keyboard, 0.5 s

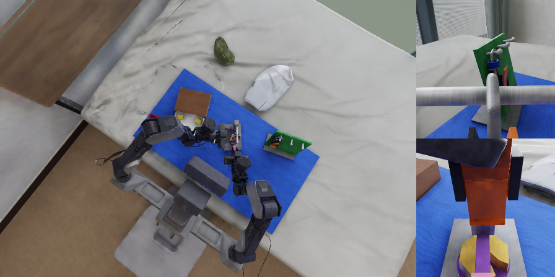R 130 1091 114, -1 62 78, 100 0 2, 14. L 124 1013 167, 93 37 2, 2 0 -100, 45. Camera 1204, -1 99 16, 100 1 0

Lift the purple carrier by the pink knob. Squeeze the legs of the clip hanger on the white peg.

R> f3 i1 x14 L> f1 w3 z7
